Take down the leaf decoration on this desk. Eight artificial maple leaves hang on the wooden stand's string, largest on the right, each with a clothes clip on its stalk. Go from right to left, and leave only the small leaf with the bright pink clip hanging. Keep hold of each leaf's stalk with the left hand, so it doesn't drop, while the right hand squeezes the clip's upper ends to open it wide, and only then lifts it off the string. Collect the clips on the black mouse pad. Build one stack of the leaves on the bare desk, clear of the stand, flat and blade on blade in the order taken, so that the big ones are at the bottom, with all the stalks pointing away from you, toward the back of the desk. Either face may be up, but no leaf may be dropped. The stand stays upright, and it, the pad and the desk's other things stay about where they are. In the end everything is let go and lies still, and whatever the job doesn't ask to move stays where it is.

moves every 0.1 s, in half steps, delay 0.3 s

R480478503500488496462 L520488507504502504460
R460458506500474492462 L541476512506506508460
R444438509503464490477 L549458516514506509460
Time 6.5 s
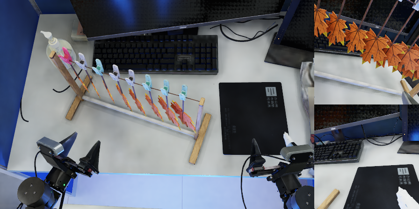C568 R562703309477518596597512521088 L444705306545510589582457463088

R440434509505462490495 L549450518518502509470
R442436509503462490500 L551454515518502509483
R442436509503462490500 L549454516518502509494
R442440509503462490500 L551456513518502507500
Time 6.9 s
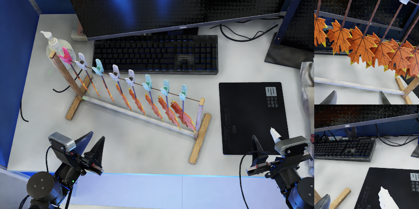C568 R553696311462522590592509537050 L454703307551511586582462457030

R442444507501464490500 L553456511516504507500
R442446507501464488500 L555458509516504507500
R442446509501462488500 L557460509516504507500
R442448509501462488500 L557464509516504505500
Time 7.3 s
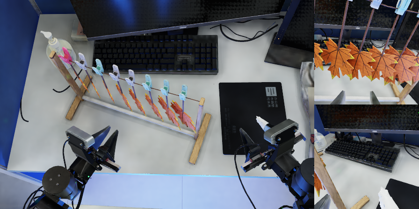C568 R542684313444525579582503557050 L465698309553508584582471451024

R442448509501462490500 L556464507516504505500
R442450509499462490500 L558466505516506505500
R442452511499462490500 L558466505516506505500
R442456511499464490500 L558468505514506507500
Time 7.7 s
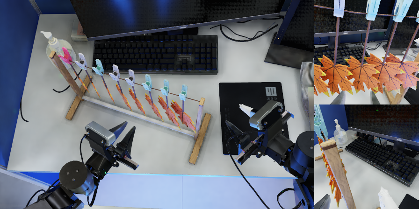C568 R530674316429529564567498574050 L477695310557507582581480445024

R450462509502466492500 L552470505512504505500
R460470506502474494500 L540476504510502503500
R468476504500478494500 L532480502510502503500
R472480503500480496500 L530480502508504502500
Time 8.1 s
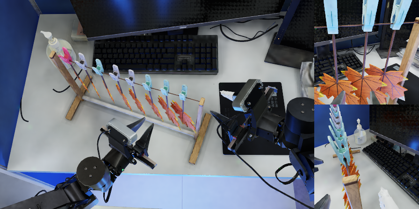C568 R519666320419534548549495587050 L488691311561504579579488440024

R474484501500482496500 L526482503508504502500
R478486499500484498500 L522484501506502502500
R482486497500486498500 L518486501506502500500
R484488497500488498500 L516486501
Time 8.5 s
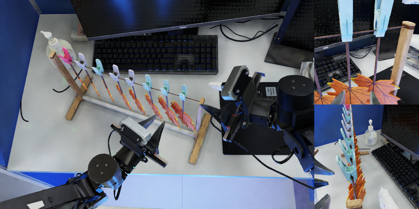C568 R514662322416538539539494592050 L494690311562503579578493438024

R484488497500488500500 L516486501506502500500
R484488497500490500500 L516484501506502500500
R484488497500490500500 L514486501
R490490495502492500500 L508486502
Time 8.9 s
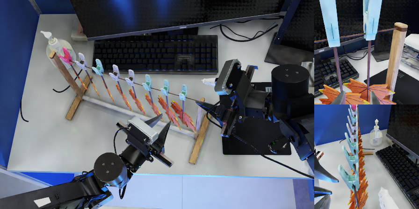C568 R511661323414539534534494594050 L497689311563503578578495437024

R496494494502494500500 L504488502
R496494492 L502490502
R496494492 L500490500
R496494494 L500488500
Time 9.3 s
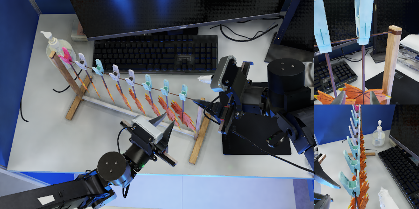C568 R509660323414540532532493595050 L499689311563502577577496437024

R496494494 L500490500
R498496494 L500492500
R498498496 L500494500
L500496500
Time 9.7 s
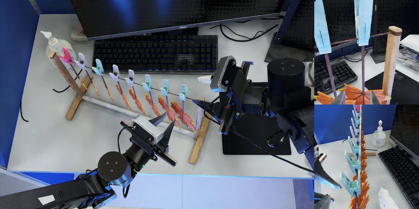C568 R509660323414540531531493595050 L499688311563502577577496437024

hold
hold
hold
R482506505500500500491 L517498519
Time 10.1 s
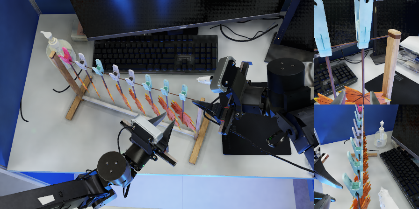C568 R509660322413539530530493595050 L499688311563501577577496437024

R466512510500500500491 L534498538
R461516518500502500495 L542502544
R465518522 L540504540
R479514515 L525502523
R489510513 L517502513
R491508512 L515502513
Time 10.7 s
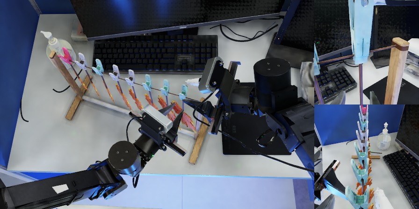C568 R501662323412539528527493596042 L506687319563501578578496437024

R493508510500504500492 L510504509500502502476
R498506508500504500492 L504504502500502502476
R502504506 L502504500500502502490
R502504506 L502504500
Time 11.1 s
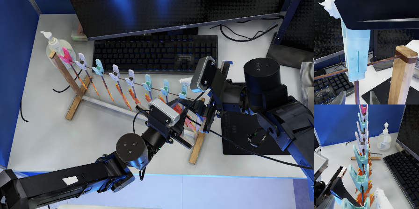C568 R499663324412539528528493596038 L509687322563501578578496437010

R502504506 L502504500
R502504506 L502504500
R502502504498504500465 L502504500
R500500504500502500465 L502504500
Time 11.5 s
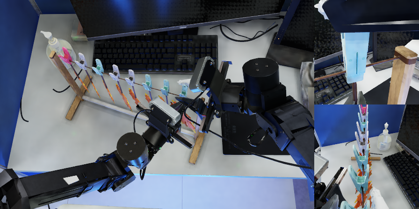C568 R499663324413539529528493596034 L509687322563501577577497437002

R500500502500502500481
R500500500500500500485
R500500500500500500485
R500500500500500500485 L500504500
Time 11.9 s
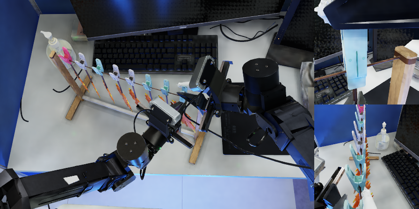C568 R499663325413539530530493595016 L509687322563500577577497437002

R500486500
R500476500
R500474500
R500482498
R500486498
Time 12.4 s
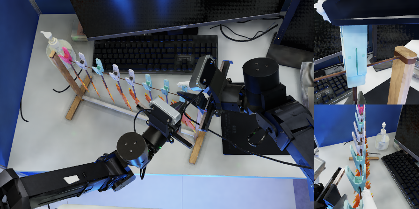C568 R499661325413539530530492595016 L509687322563500577577497437002

R500486500
R500486500
R500488500
R500490500
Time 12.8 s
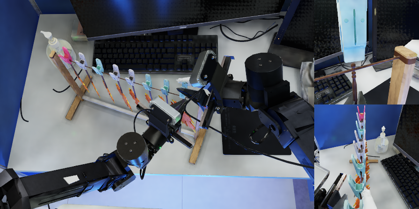C568 R499657325413539530530492595016 L509687322564500577577497436002

R500496500
hold
hold
hold
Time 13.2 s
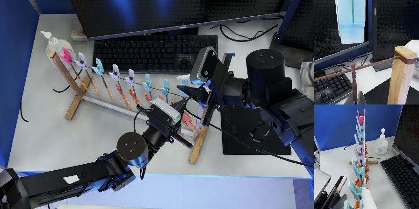C568 R499655325413539530530492595015 L509687322564500577577497436002

hold
R509498514498500494490 L500520502
R519496529495500488490 L502536504
R528506535495500486490 L513534481
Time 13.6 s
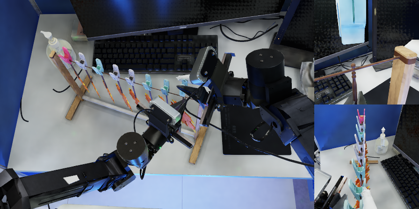C568 R499655325413539530530493595015 L509687322564500577577497436002

R529518527493498486490 L524534461494500506498
R531526518493496486490 L533522446494498506498
R531528512493494486490 L535482446504496494498
R530532508495494486490 L533478448504494492498
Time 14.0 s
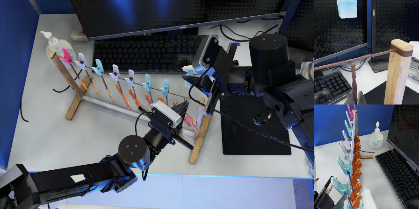C568 R503656332417547530531494595015 L512694318565504576576498435002

R528536505495496486490 L528478453504494492498
R528536501495496486490 L502478460504494492498
R528538501495498486490 L482480463503494490498
R528540501495498484490 L455486482496490494498
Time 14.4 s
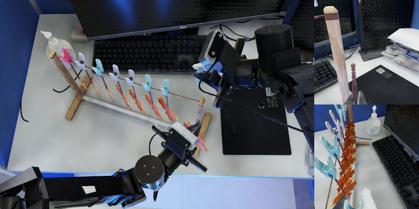C568 R508661335421555528530495595015 L519695308565505576576499435002

R528542499495498484490 L442490499490488497498
R530544496493498484490 L431500514484486501498
R530544494493498486490 L427514520480484503498
R530548492493498484490 L427516524478484503498
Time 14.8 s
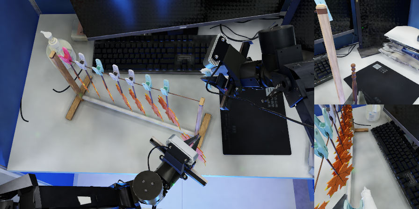C568 R513670336427564525528495596015 L514695301563507577577498437002

R528548493493498484490 L427518524478486503498
R528546493495498484490 L429518522478488505498
R528544491493498486490 L433518521478488505498
R530544491493500486490 L433518521478488505498
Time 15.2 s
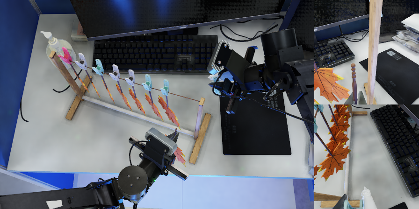C568 R518678335433571522528496596015 L500699305555522580583495444002

R530544491493500484490 L431518519480488505498
R529544489493498484490 L431518519480488505498
R529542489493498486490 L433518519480488505498
R529544487493498484490 L433516517480488505498
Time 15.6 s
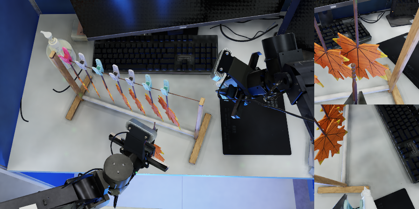C568 R523686334440578520528497596015 L486704309547537580587493451002

R529544487493498484490 L435512517482488505498
R529544487493498484490 L435510517482488505498
R531542486493498486490 L433512517482488505498
R531542484493498486490 L433510517484488505498
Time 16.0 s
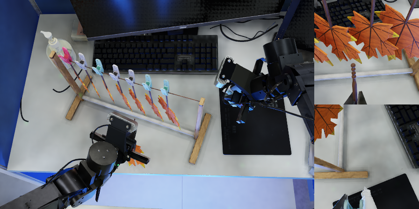C568 R528694333448584517527498596015 L472710313538552576591492459002

R531542484491500486490 L435510515484490507498
R531540484491498484490 L435510515484492507498
R531540484493498484490 L433510515484492509498
R533542482493498484490 L433512515484492509498
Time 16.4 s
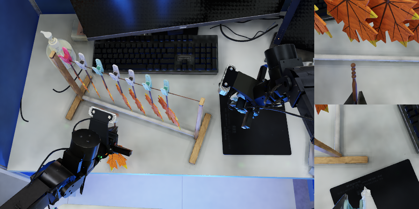C568 R534702331456589514527499596015 L458714315529565570595492469002

R533540484493500486490 L433512515484492509498
R531538486493500486490 L433512515484492509498
R531538486493498486490 L433512517487492511498
R531538486493498486490 L433512517487492511498
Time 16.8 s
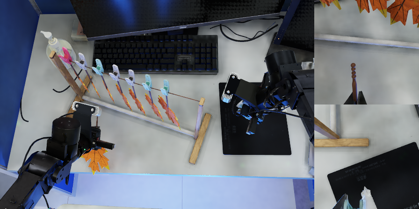C568 R540710328465593510527500596015 L444719317520577561597493476002

R531540486493498486490 L431512519485492511498
R531540484493498486490 L431512521485492511498
R531540484493498484490 L431514521485492511498
R531538484493498484490 L431514521485492513498
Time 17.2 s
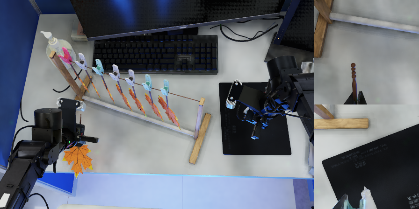C568 R545717326473596506527501596015 L431723319511586550599496484002

R531540484493498486490 L429514524485492513498
R533540484493498486490 L427514528485490513498
R531540484493498484490 L425514530485490515498
R529540485493500484490 L428516536483490515498
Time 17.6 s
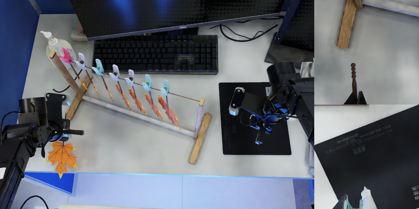C568 R551725324482598503527502596015 L418727322504592538600500490002

R529542485493500486490 L430516540483490515498
R527544485493498486490 L436520543483490515498
R527542487493498486490 L440522545483490515498
R517528489496498490490 L461514530491494510498
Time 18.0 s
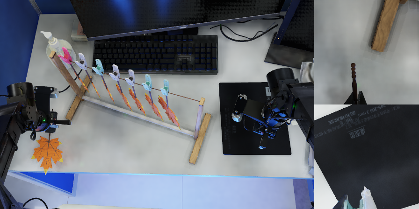C568 R556733322492600499527503596015 L406732328496597525600505496002

R513524489496500492490 L471516523493494510498
R511526489494500492490 L475520527491494510498
R511528487494500490490 L475524529491492512498
R509522490496500492490 L481514521495494510498
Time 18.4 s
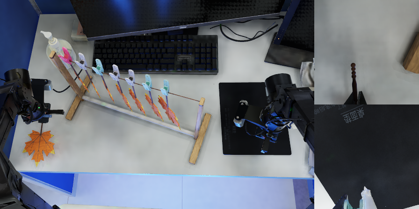C568 R560739321498600498527503596015 L399737334490598514599510499002

R506518492 L487512513498496508498
R504516492 L491512510500496506498
R503514490 L491512512500496506498
R503512490 L491510512502496506498
